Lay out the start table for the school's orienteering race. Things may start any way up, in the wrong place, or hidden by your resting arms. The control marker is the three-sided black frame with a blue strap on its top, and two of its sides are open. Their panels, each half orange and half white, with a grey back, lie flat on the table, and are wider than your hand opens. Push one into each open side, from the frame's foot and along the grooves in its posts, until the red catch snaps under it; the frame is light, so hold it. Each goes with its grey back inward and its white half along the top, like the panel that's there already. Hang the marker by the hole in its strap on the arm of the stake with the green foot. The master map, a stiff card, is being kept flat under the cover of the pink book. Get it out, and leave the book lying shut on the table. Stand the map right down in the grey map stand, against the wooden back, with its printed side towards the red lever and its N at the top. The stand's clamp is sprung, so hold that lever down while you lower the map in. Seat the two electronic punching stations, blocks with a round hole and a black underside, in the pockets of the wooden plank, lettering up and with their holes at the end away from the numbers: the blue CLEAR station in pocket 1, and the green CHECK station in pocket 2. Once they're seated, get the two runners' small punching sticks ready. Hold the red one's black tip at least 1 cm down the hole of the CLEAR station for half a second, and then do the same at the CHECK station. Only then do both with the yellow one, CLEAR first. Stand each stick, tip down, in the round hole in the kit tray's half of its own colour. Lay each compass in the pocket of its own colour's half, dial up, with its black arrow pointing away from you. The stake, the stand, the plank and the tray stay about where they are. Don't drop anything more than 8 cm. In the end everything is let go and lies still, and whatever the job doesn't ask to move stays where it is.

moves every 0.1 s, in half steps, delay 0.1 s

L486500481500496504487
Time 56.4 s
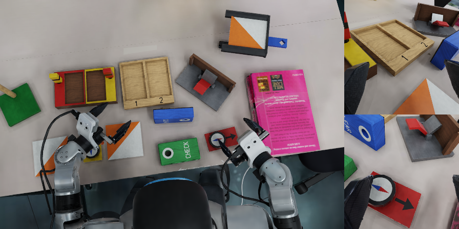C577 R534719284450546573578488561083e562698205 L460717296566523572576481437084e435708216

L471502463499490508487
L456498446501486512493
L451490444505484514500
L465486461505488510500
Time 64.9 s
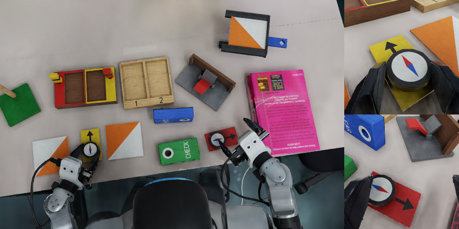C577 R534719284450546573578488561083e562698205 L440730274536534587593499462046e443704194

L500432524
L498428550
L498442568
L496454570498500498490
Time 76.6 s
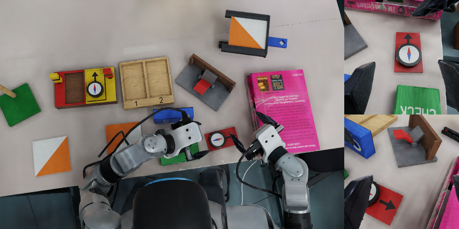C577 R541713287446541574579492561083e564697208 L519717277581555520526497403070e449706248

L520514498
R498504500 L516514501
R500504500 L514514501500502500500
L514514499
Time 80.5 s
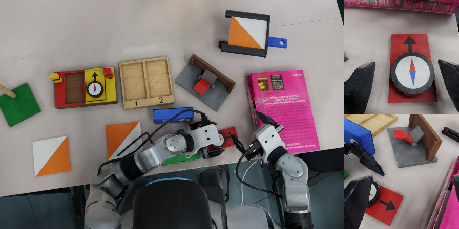C577 R541713287446541574579493561083e565697207 L530729280581554521525501403070e455707248

L493516493495500506500
L493518493494500505500
L491520491493500507500
L489522491491500509500
L489522491491500507500
L491520491493500507500
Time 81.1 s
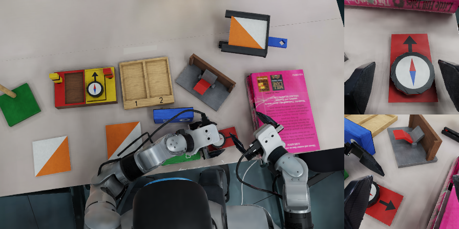C577 R541713287446541574579493561083e565697207 L530729280581555521525501403070e455707248

L491520491493500507500
L489522491493500507500
L491520491493500507500
L491520491493500507500
L491520491493500507500
L491520491493500507500
L491520491493500507463
L491520491493500507463
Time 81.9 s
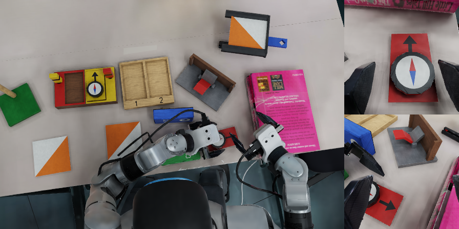C577 R541713287446541574579493561083e565697207 L530729280581555521525501403057e455707248

L491520491493500507476
L491520491493500507487
L491520491493500507487
L491520491493500507487
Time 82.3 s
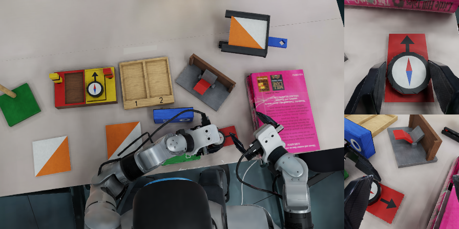C577 R541713287446541574579493561083e565696208 L530729280581555521525501403046e456707249

L491520491493500507490
L491520491493500507490
L491520491493500507490
L491520491493500507490
R524498504 L493490493495500506490
R549496508 L493460493
R545492510 L494462495
R541490510504502502500 L478450496500490498490
R541490510 L456448494502480498490
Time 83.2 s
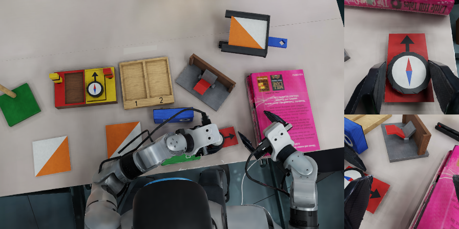C577 R547714288446542574579494561083e566696209 L529725278578558521526499404046e456707249

R537490509 L454452494502482498490
R524490506 L442462499502480500490
R508492503 L432468502502474500490
R504492502 L432470502502474498490
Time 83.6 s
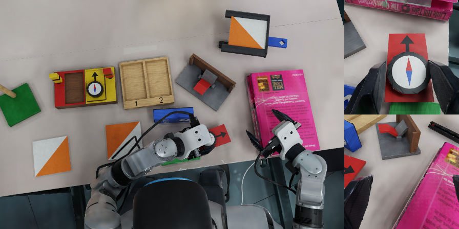C577 R552713289447541574579494561083e567695210 L519718278575558532539499408046e454708246

R502492502 L429468504504472498490
R502492502 L425468506504472498490
R502492502 L432474502502476500490
R502492502 L436476498498478498490
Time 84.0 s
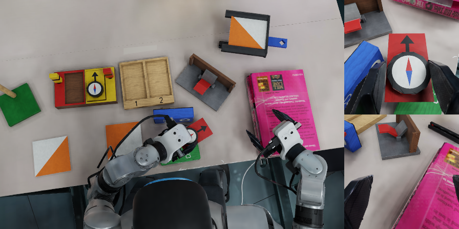C577 R552713289447541574579494561083e567695210 L506713280568557547556502417046e450709243

R502492502 L431476504500474498490
R502494502 L433480506498476498490
L431482510498476498490e435476480
L428484516498472496490e428468472
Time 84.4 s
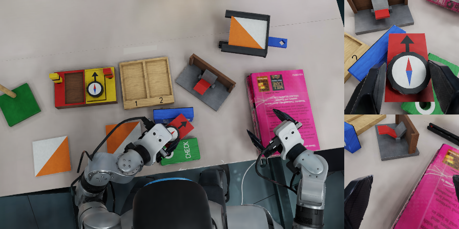C577 R552713289447540574579494560083e567695210 L492709282558556558570501428046e440706240

L430486518500472498490
L436482519501474494490
L430484524500472496490
L426490526500472498490e453468464
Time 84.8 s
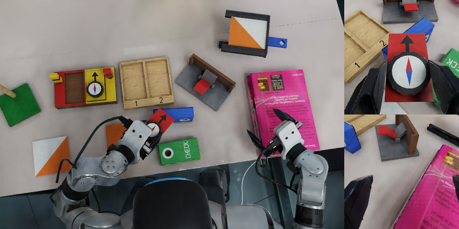C577 R552712289447540574579493560083e567695210 L481708285550556567580501440046e432702235

L425492530500470498490e455466464
L421492535502468500490
L428490538502470496490
L418494539502470500490
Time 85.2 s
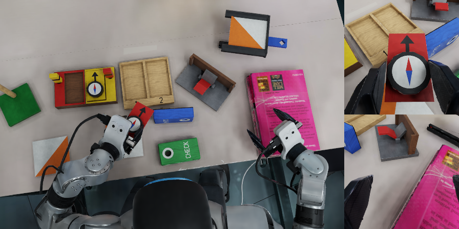C577 R552712289447540574579493560083e567695210 L469707290538556574589499454046e427699230

L416498541502470502490
L416500541502468502490
L416502543502468502490
L414504543500468502490e488486497
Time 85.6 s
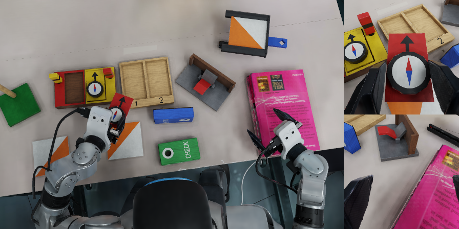C577 R552712289447540574579493560083e567695210 L457708296526556579595499470046e426698228

L416504543500470502490e488484501
L418504545500472502490
L422506547502472500490
L422506545502472502490
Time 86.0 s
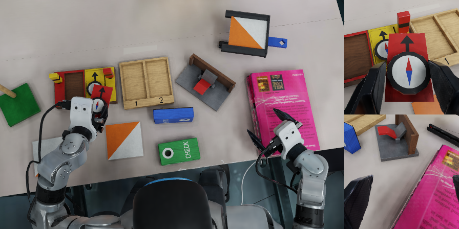C577 R552712289447540574579493560083e567695210 L444710304512556582599499486046e425697229

L422508545502472502490
L428508544502474502490
L438506539502478502490
L449510532502482502490
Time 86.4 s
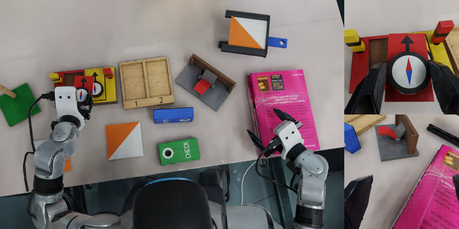C577 R552712289447540574579493560083e567695210 L433712311499556583600499501046e425696232

L458510526502486502490
L464510525502488500490
L470504522502492502490
L481506514502494502490
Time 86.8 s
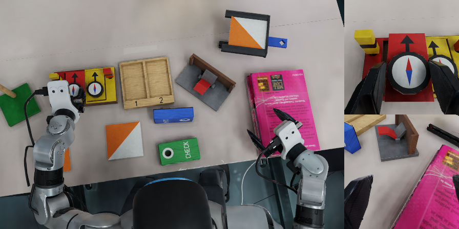C577 R552712289447540574579493560083e567695210 L427716315494557582600499508046e426696235

L487506507
L492504505
L490506503
L492508503
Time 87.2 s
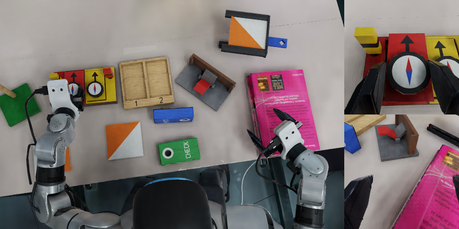C577 R552712289447540574579493560083e567695210 L427718315493557582600499509046e427697235

L492508503
L492502503
L492496501
L492492501
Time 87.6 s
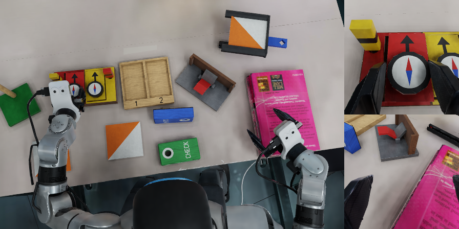C577 R552712289447540574579493560083e567695210 L426721315493557582600499509046e427698235

L494490501
L494490503
L494490501
L494490501
L494490503
L494488503
L494488503
L494488503
L494488503
L494488503
L494488503
L494490501
L496492502
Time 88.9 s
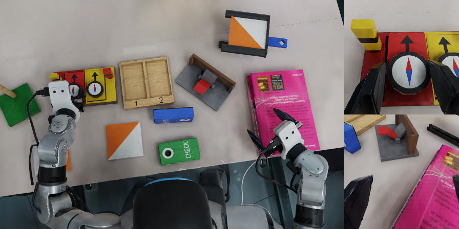C577 R552712289447540574579493560083e567695210 L426720315492557582600500509046e427697234

L498494502
L498496502
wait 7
L500504500
L500508500502498500490
L498514500
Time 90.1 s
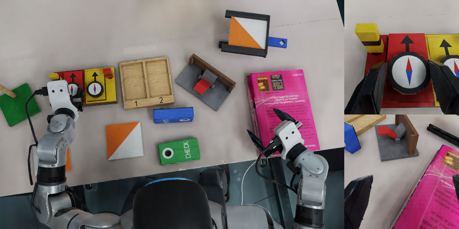C577 R552712289447540574579493560083e567695210 L425719316492555583599500510046e427697234

L500522498502500500490
L502524496
L506524497
L506522499
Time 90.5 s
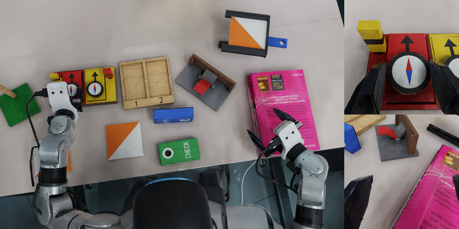C577 R552712289447540574579493560083e567695210 L425721316491554584599501510046e427698234

L506522499
L504518496
L506514497
L505512494
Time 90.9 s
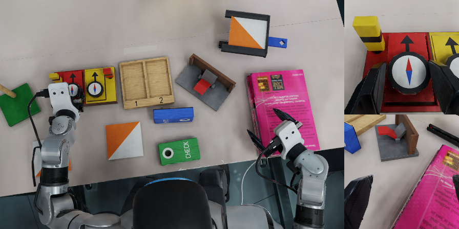C577 R552712289447540574579493560083e567695210 L425723316491553584599501510046e428699233

L504512496
L504510496
L504512496
L504510496
L504510496
L504510496
L504510496
L504510496
L504510496
L504508496
L504506496
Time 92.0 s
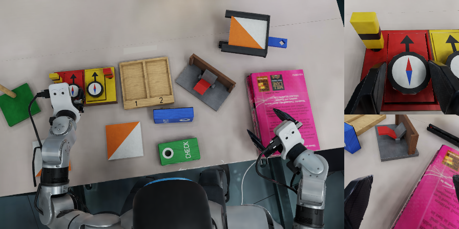C577 R552712289447540574579493560083e567695210 L425723316491554584599500510046e428699233

L504506498
L504506498
L504506498
L504506496
L504506496
L504506496
L504506498
L504506498
L502506498
L502506498
L502506498
L502504498498500500514
L502506498
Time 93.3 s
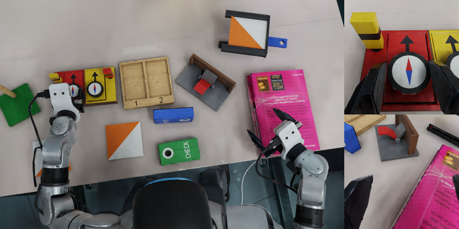C577 R552712289447540574579493560083e567695210 L425724316491554584600500510053e428699233

L500504498
L500498500500500500492
L498498500500500500491
L498498500500498500494
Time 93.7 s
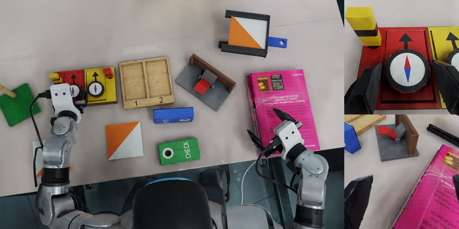C577 R552712289447540574579493560083e567695210 L426725316492555583600500510051e428699233

hold
hold
L500496502
L500496502
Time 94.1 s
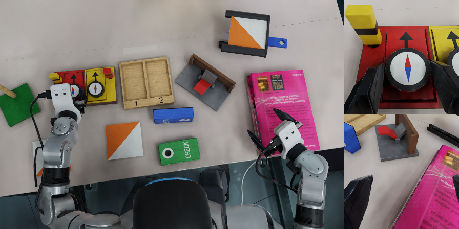C577 R552712289447540574579493560083e567695210 L425725316491555583599500510050e428699233

L500494502
R486502495498490498500 L501470490
R471502489497482494500 L502446478504502500500
R453504484495472492500 L502428474
R444506479493466489500 L502422476
R438508475491462487500 L501430486
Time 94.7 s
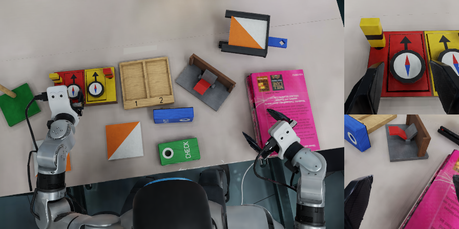C577 R546712287439544566570492571083e569693212 L426716312491554584600501510050e426697231

R434508474491460487500 L501436492
R432510472489458487500 L500458498
R432510472489458485500 L498478498
R434512470489458485500 L496492500
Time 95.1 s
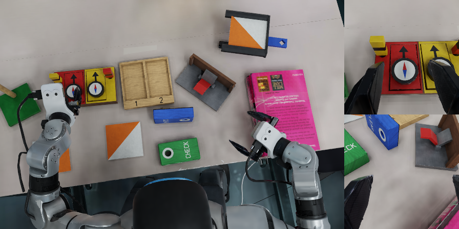C577 R535712283428552547549490586083e572691216 L426709311492554584600500509050e424695232

R434512468489458487500 L496492500
R434512468489460487500 L496492500
R434512468489460485500 L496492500
R436514468487460485500 L496494500
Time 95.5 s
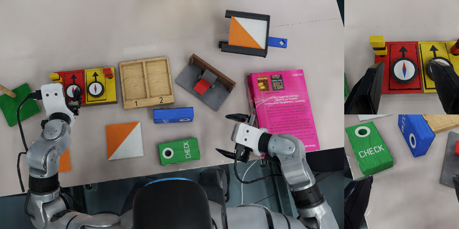C577 R523713279424560526525490596083e574688225 L427708311492554584600500509050e424695232

R438514469487460485500 L496494500
R441514467485460487500 L496496502
R445516465485464487500 L498498500
R464516473487476491500
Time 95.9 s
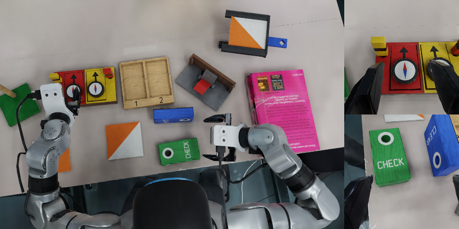C577 R512713275425566505500492600083e574686236 L426708311492554584600500509050e424695232

R472516476487480491500
R473512482491482493500
R471508485495482494500
R481516488495490494500
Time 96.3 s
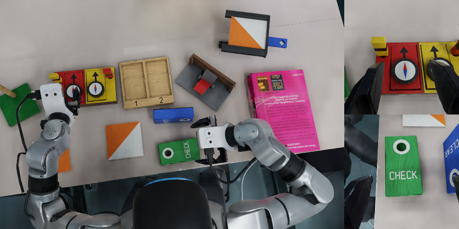C577 R507714272428569493488498599083e572687243 L426708311492554584600500510050e424695232

R487520493496494496500
R488520497
R488516501
R488514501502496498500
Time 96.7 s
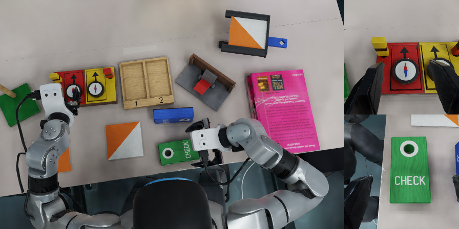C577 R505717270430570488484501599083e570688246 L426708311492554584600500510050e424695232

R488514501
R492512503
R494506503
R495502506
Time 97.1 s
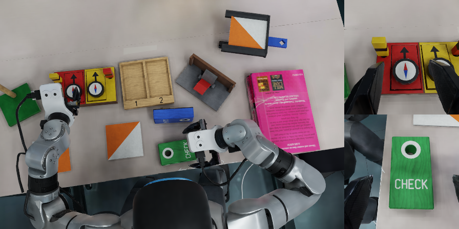C577 R504719269431571488483501599083e569689247 L426708311492554584600500510050e424695232

R496500504
R498500504
R498500504
R498500504
R498500504
R498500504
R498500504
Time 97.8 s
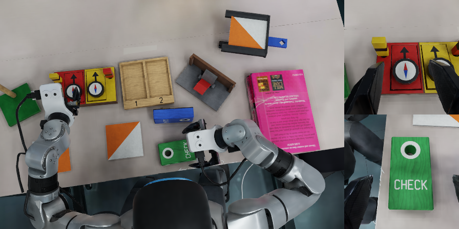C577 R503719270430571488483500599083e569689247 L426708311492554584600500510050e424695232

hold
hold
hold
R490516501498500502500
R482528500
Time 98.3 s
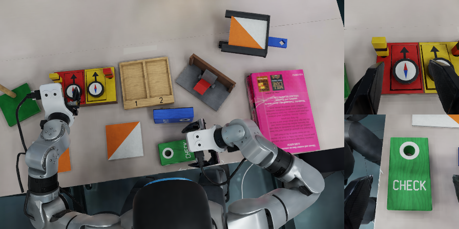C577 R503720270430571488483500599083e568690247 L426708311492554584600500510050e424695232

R484526499
R488526497
R488524497
R488522497
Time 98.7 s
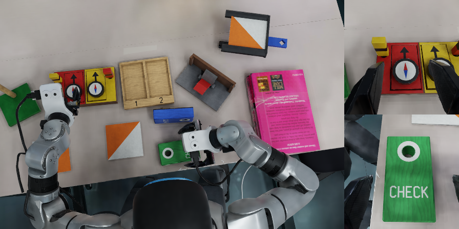C577 R500724270430570488483500599083e567692247 L426708311492554584600500510050e424695232

R490520497
R494514497
R494514495
R494514495
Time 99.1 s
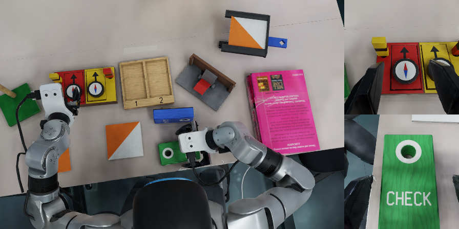C577 R499727270430571488483500599083e565694248 L426708311492554584600500510050e424695232

R490516495
R492512495
R496508496
R498502496
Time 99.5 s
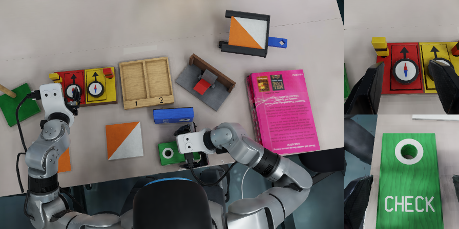C577 R498729270430571488483500599083e565695247 L426708311492554584600500510050e424695232

R498502496
R498500496
R498500496
R498500496
R498500496
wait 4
R500500498500500500462
R500500500500500500462
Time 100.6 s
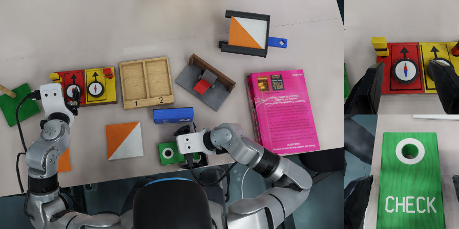C577 R498729269430570488483501599070e565695247 L426708311492554584600500510050e424695232

R500500500500500500476
R500500500500500500486
R500500500500500500486
R500500502500500500486
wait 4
R500478502
R502458504
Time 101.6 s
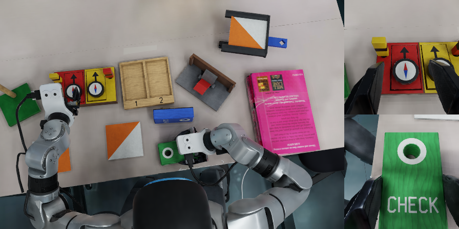C577 R498729270430571488483501599060e565695248 L426708311492554584600500510050e424695232

R502434502
R504422502
R502420500500502500490
R504422498
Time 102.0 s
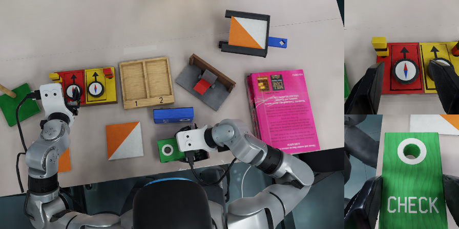C577 R497717270430570488483499599060e565692251 L426708311492554584600500510050e424695232

R504450496
R506478499
R504494500
R504496502
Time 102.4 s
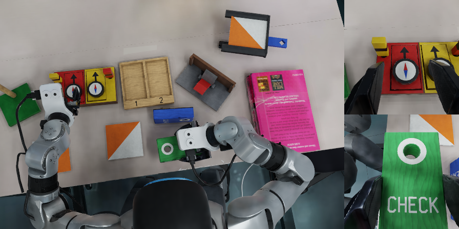C577 R498711270430570488483500599060e564689254 L426708311492554584600500510050e424695232

R504496502
R502496502
R502496502
R502496502
R502496502
R502496502
R502496502
R502496504
hold
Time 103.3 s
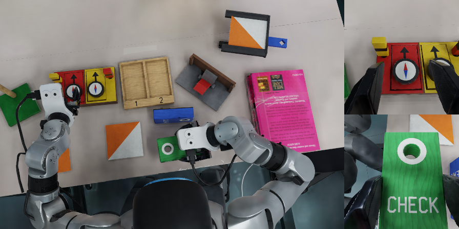C577 R498711270430571488484500599060e564689254 L426708311492554584600500510050e424695232

hold
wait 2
R500500504e500498502
R495498510502504502490e498500502
R488496517501508506490e496502504
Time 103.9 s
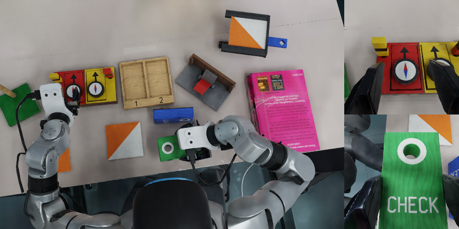C577 R498711271430571489484500599060e564689255 L426708311492554584600500510050e424695232

R482494527503512510490e491506507
R473490538505516514490e487508509
R468488547505520516490e483510513
R463486555504524518490e479510514
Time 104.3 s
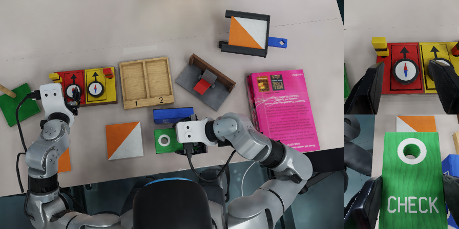C577 R493709278424565500496496600060e562690256 L426708311492554584600500510050e424695232

R463486561504526520490e477512514
R462484567504530522490e475512516
R462482573504534522490e473512516
R461482577502536522490e470510520
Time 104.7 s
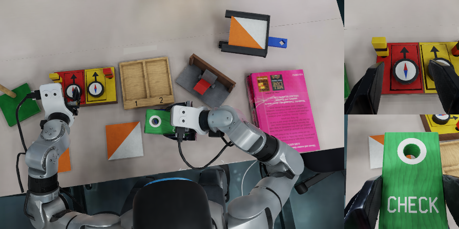C577 R488706289418556514513494599060e558692259 L426708311492554584600500510050e424695232

R465482581502540522490e468510519
R469484582500542522490e466510519
R473488582498544520490e462508519
R475490582496546518490e460506519
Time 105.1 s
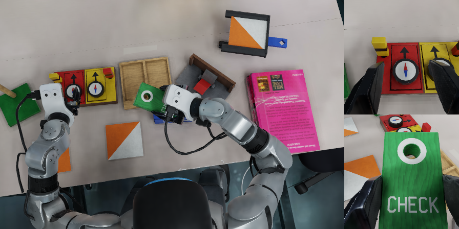C577 R483704304419546536539497592060e552693262 L426708311492554584600500510050e424695232

R479496579493546515490e458504518
R484502573491548513490e458504518
R488506567489548511490e456502516
R489510559489546507490e456500516
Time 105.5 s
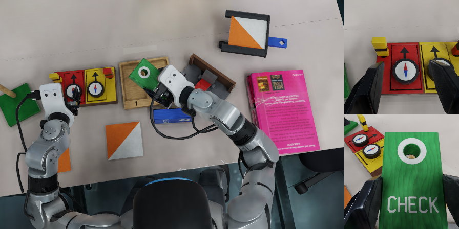C577 R480705317429543556564505577060e545694265 L426708311492554584600500510050e424695232

R491516553488544503490e457498514
R496522546486544499490e457496514
R497526536484542497490e457496512
R500528524482540494490e457496510
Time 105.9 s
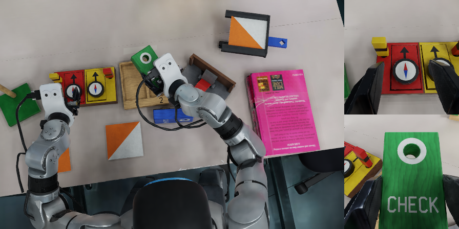C577 R481710327450551570585511552060e537694267 L426708311492554584600500510050e424695232

R500528518485538493490e459494509
R501528510485534491490e461494507
R502526504485530489490e463492507
R502524498485526487490e465492505
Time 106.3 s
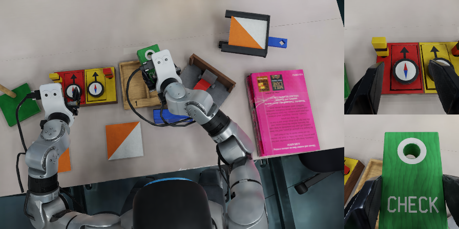C577 R482716328470561573594510531060e531693268 L426708311492554584600500510050e424695232

R503520494487524485490e470492503
R499516492491520487490e472492504
R499512490493516487490e478492502
R497508490495512490490e480494502
